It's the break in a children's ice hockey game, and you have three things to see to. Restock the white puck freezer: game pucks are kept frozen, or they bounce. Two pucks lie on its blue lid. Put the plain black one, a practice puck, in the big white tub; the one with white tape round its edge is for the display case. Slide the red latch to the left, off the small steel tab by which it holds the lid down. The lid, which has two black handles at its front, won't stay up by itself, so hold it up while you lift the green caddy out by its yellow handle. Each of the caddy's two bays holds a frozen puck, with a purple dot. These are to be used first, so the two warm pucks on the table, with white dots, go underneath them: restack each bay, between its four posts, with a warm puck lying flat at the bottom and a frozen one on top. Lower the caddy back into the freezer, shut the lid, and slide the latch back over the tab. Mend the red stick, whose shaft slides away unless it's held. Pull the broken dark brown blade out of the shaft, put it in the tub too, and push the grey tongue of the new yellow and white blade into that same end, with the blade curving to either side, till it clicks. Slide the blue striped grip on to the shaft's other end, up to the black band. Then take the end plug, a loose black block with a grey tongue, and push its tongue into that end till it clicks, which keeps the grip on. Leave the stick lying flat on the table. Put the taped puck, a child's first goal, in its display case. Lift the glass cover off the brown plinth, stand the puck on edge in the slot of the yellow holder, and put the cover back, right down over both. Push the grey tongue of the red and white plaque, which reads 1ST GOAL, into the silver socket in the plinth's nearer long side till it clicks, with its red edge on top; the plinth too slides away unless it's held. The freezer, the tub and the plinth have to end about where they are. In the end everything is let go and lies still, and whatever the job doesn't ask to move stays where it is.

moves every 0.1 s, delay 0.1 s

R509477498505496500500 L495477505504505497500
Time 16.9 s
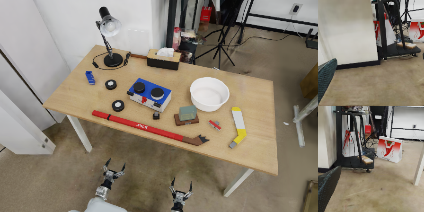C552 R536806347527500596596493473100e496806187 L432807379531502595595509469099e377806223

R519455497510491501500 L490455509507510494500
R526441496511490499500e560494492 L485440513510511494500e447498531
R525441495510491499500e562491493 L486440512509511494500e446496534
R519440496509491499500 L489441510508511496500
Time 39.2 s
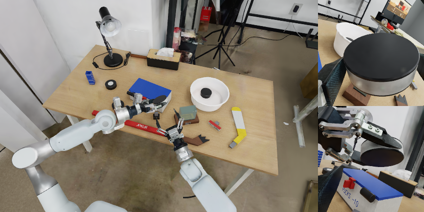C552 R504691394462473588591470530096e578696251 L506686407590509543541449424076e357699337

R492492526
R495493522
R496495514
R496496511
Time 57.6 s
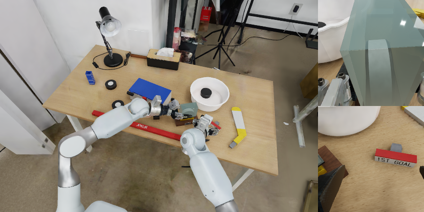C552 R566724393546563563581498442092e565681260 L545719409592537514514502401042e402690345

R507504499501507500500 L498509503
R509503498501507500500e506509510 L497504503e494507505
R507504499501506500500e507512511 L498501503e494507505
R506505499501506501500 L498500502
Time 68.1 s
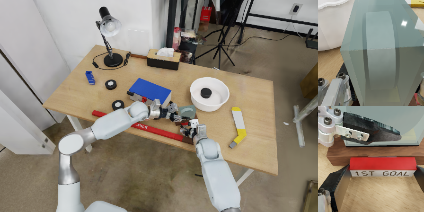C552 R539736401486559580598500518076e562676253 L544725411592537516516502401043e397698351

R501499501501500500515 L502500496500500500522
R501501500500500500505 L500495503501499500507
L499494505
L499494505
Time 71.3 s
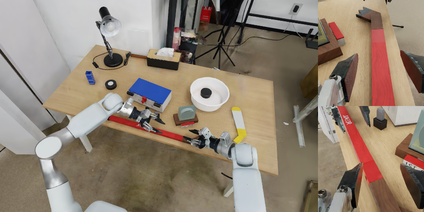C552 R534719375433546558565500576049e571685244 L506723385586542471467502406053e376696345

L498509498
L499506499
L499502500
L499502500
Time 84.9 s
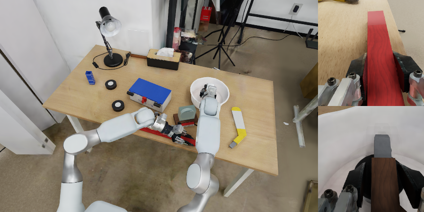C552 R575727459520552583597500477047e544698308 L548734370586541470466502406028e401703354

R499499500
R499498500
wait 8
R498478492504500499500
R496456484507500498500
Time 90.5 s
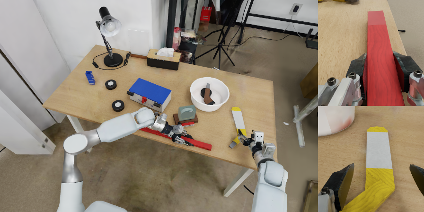C552 R614724384505542591600499495071e572687235 L548734370586542470466502406028e401704354

R501503500
R501503500
R501502500
R501502500
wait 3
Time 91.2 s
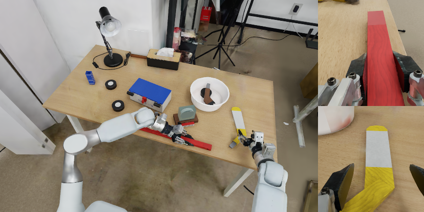C552 R615724384505542591600499495071e572688236 L548734370586542470466502406028e401704354

hold
R500509511
R500516521
R499519522
R499511518
R499509514
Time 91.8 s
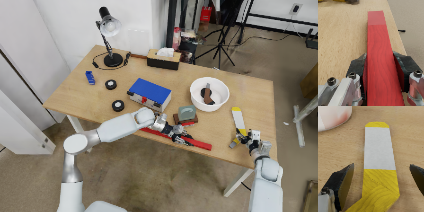C552 R615731391505542590600500494071e573689242 L548734370586542470466502406028e401704354

R499508511
R499508508
R499506507
R499504506
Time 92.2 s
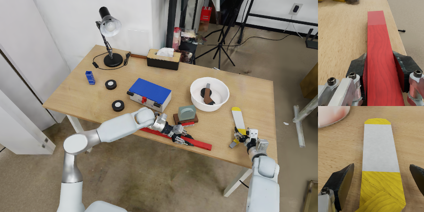C552 R615735394505542590600500494071e574689246 L548734370586542470466502406028e401704354

R499503506
R499503506
R498504506
R498502504
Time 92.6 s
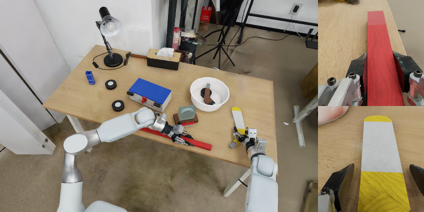C552 R615737396505542590600500494071e574690247 L548734370586542470466502406028e401704354

R499500503500500500460
R499499502500500500460
R499500501500500500460
R499500500499499500460
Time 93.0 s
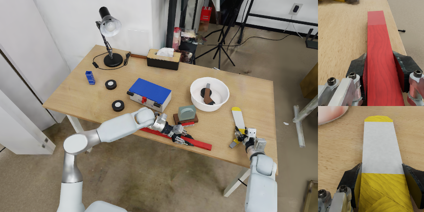C552 R615737397505542591600500494050e574690248 L548734370586542470466502406028e401704354

R499500500499500500460
R499500501500500500460e502503499
Re502503498
hold
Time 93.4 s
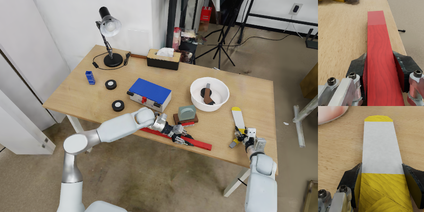C552 R615737397505542590600499495050e574690248 L548734370586542470466502406028e401704354

hold
hold
R500491491500507500490
R500482483500513499490
R495484477501516499490
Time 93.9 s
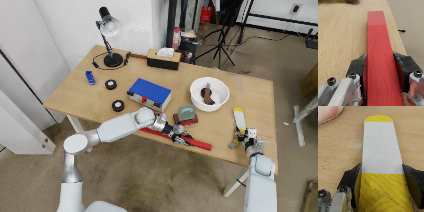C552 R616734394515543589599499484050e573689244 L548734370586542470466502406028e401704354

R494494475501518500490
R492502474500518500490
R493501475500518500490
R494499475500518499490e494496487
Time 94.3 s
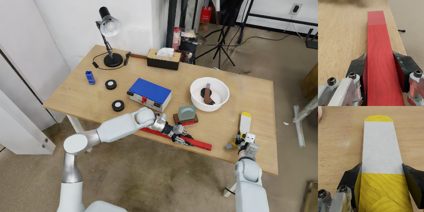C552 R617733382542542580589499454050e570685234 L548734370586542470466502406028e401704354

R494498475500518499490e495496492
R492498477501518500490
R493497477501518499490
R494497477501518499490
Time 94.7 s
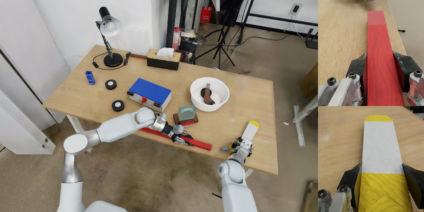C552 R616734373561542568575499434050e567682233 L548734370586542470466502406028e401704354

R495498476501518499490
R495499477500518499490e499497512
R495500480500516499490e504503513
R494499489501510500490
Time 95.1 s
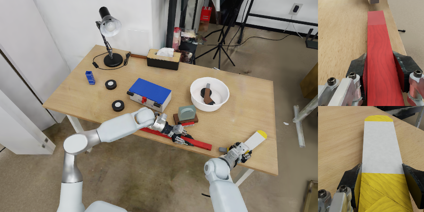C552 R615733363577541549554499416050e565679237 L548734370586542470466502406028e401704354

R492501496500505500490
R490502500500503499490e507507508
R490503501e511511507
R491504502501501501490
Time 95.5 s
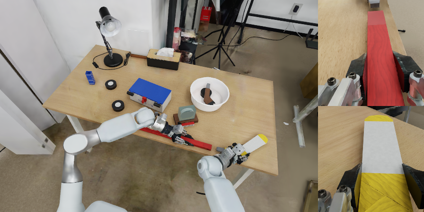C552 R612735362580541545550498413050e566680241 L548734370586542470466502406028e401704354

R492502501501502500490
R493502501
R492502501500501499490e504504506
R494501500e506506505
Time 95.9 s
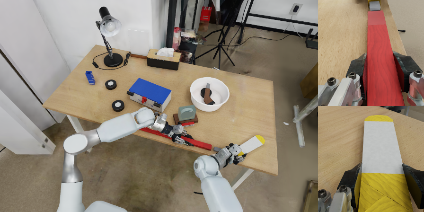C552 R610736362581541543548498412050e567681243 L548734370586542470466502406028e401704354

R496500501
hold
hold
hold
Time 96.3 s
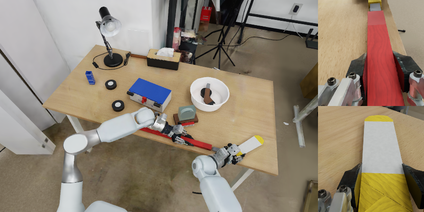C552 R609737362581541543548498412050e568682243 L548734370586542470466502406028e401704354

R499499501
R497499501
R495499502
R493499503
R492499503
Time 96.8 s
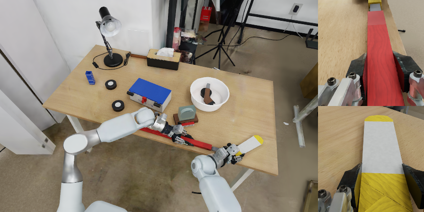C552 R607737363581541543547498412050e568682244 L548734370586542470466502406028e401704354

R494500502
R497500501
hold
hold
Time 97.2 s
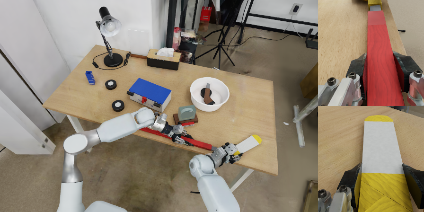C552 R606737363581540543548498412050e567681246 L548734370586542470466502406028e401704354

hold
R493499503
R487500505
R485500506
R488500504
R491500503
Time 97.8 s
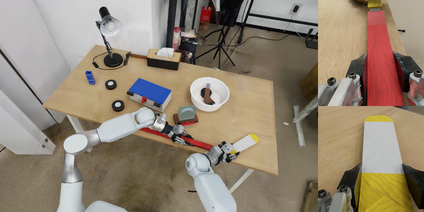C552 R601736364581540542547498412050e566680248 L548734370586542470466502406028e401704354

R493500503
R494500502e502503504
R493500502e502503505
R492501503
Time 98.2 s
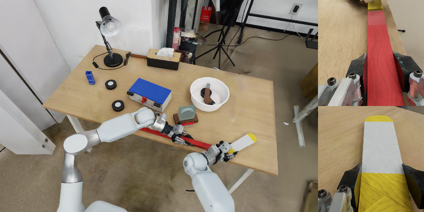C552 R599736365581540543547498412050e565679250 L548734370586542470466502406028e401704354

R492501503
R494501502
R497501501
R497501501
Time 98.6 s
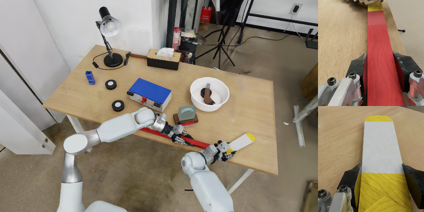C552 R598737366581540542547498412050e565679251 L548734370586542470466502406028e400704354

R497500501
R497500502
R497500502
R497500501
R498500501
R498500501
R498500501
R498500501
R498500501
R498500501
R498500501
R499502501 L501501500
R500503501 L500502500
R499503500500500500520 L500502500500500499528
R499502500500500500520 L501501500500500499528
R500502500500500500517 L500501499500500500524
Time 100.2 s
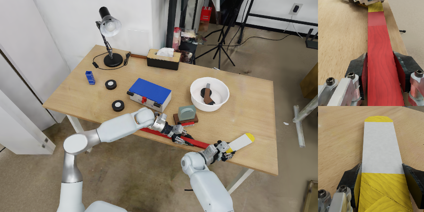C552 R597737366581540543547499412062e565679251 L548734370586541470466502406047e400704354

R502502499500500501506 L499502499499500500508
R502502499 L499502499
R502501499 L499502500
hold
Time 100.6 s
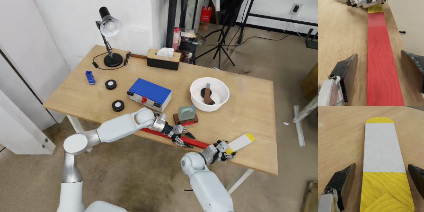C552 R597737366581540543548499412068e565679250 L548734370586540470466502406054e399703353

hold
R490480499500498500500 L487481504
R478458499500495500500 L475462509
R472457504502491499500 L470457514501498499516
R474471506502488499500 L472467514502496499516
R475485505501487500500e512512481 L472477511501495499511
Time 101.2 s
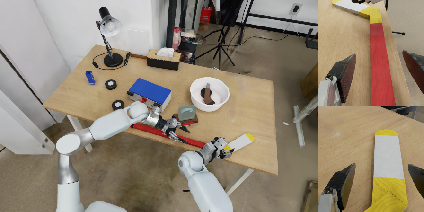C552 R588725367575541551557498418068e564678244 L537722375587540472469502405067e393700351

R484488503501492500500e510511488 L483485505500497499500
R484493504501491500500 L481492508500495499500
R482495506501488500500 L474495511501493499500
R479495505501487500500 L465492515501491498500
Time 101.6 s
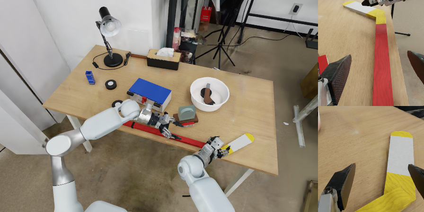C552 R581723368567541562568499427068e568682239 L528717379590539480477503403069e383699349

R486496503501492500500 L478496507500494499500
R486496503501492500480 L480499505500494499500
R483496505501489499480e514519490 L474499509501492498500e471497486
R480496505501487499486e517524489 L465497515501490498500e465498482
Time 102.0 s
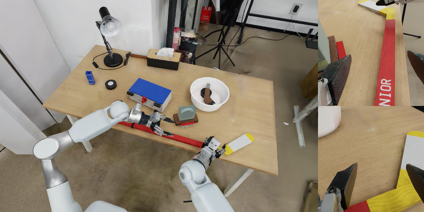C552 R575722369558540571578499437052e571687234 L517716384593536490488504401069e371699345

R486498504501491500500 L478499508500494499500
R486497504501491500500 L480499506500494499500
R483496505501489500500 L474499511501491499500
R481496505501487500500 L466497515501490498500
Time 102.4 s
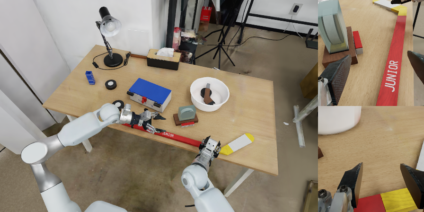C552 R569722371547540579586499449049e576694231 L506715390594535502501504400069e360700340

R487496503501492500500 L479499507500494499500
R487496503501492500500 L479500507500494499500
R482496504501489500500e508517495 L473498511501492498500e478501483
R481496504501487500500e509519494 L465496516500489497500e474503479
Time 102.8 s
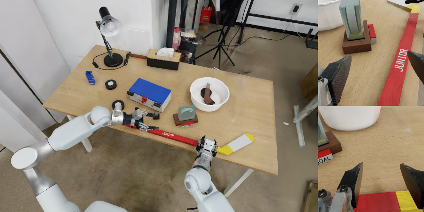C552 R562721372535540585593499462049e578699228 L496715395594532513512505401069e351703335

R487497503501491500500 L479498508500493499500
R488496503501492500500 L480498507501494499500
R484497505500489500500 L473499512501492499500
R483496505501488500500 L465498516500490498500
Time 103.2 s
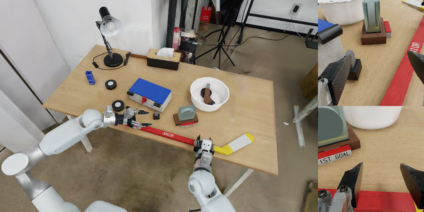C552 R555722374521541589597499477049e581704226 L485714400592530524524505403069e343705329

R490495503501493500500 L479498509500493499500
R489497503501492500500 L480498508501493498500
R484496505501489500500 L473498511501492498500
R483497505501488501500e499500496 L466498516501490498500e483507482
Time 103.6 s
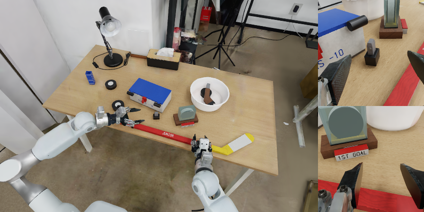C552 R549721375508540591600500491049e582707225 L474714405590527535535504406069e337709324

R489497503501492500500e497495496 L479497510501494499500e491500487
R491497503500493499500 L480497509501494499500
R485497504500490500500 L473498514501492498500
R484497505501488500500 L467498518501490498500
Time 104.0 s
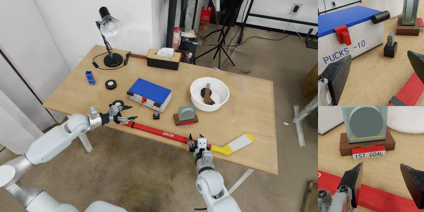C552 R543721376495540592600500506049e582707225 L464713411586525545545504411069e332712319

R490497504501492500500 L479499511500493499500
R490497504500492500500e495489499 L480497511501494499500
R485496504501489499500e493485500 L474498515501492498500
R486496505501489499500 L466498520501490498500
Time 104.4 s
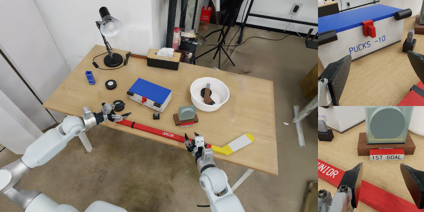C552 R537720377481539590598500521049e581706226 L453713417581523555555504417069e328716315

R492498504500493500500 L479499511501494499500e495502491
R490498505500493500500 L480498512501494499500e496500492
R484496505501489500500e494485506 L475498517501492499500
R482496506501488500500e492482508 L469498520502490498500
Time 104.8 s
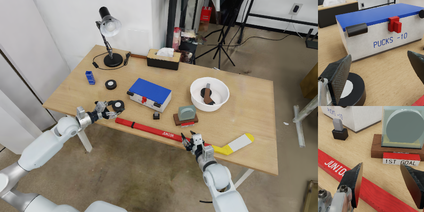C552 R530720379467539586594501535049e580702227 L444713423575521563564504423069e326718312

R493498504501493499500 L478498514501493498500
R491499504501492499500 L479499514501494499500
R485498505500489500500 L474498518502493499500
R483497506500488500500e493483516 L467498524502490498500
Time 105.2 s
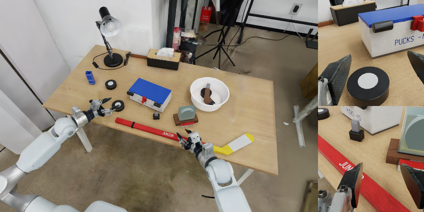C552 R525720380456539581588501548049e578698231 L434713430568518571571504430069e324721310

R490496505501493499500e493485510 L477499516501493498500
R491499505501493499500 L479499515501494499500
R485499505501489500500 L473500521502492499500
R483498506500488499500 L468501525502491499500
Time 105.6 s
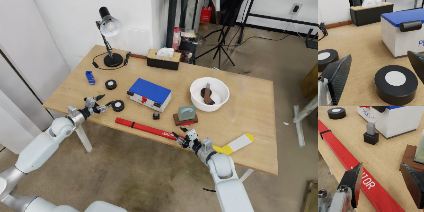C552 R519719381445538574580500560049e576693236 L424712437561515578578504438069e323723309

R490497505500492499500 L478503517501494499500
R489496505501492500500 L478501518501494499500
R485497505501489500500 L474501522501492499500
R482498506501488499500 L468502526501490499500
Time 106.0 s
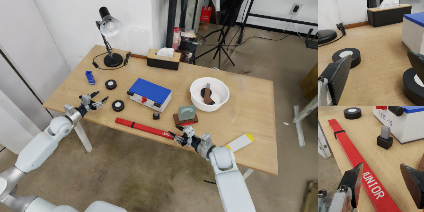C552 R514719382434538565571500571049e575691244 L415713445553513584584503446069e323724309

R489497506501492499500 L480501517501494499500
R488498505501492500500 L480501517501494499500
R484497505501489500500 L475501521502493500500
R481499506501488499500 L469502525502491500500
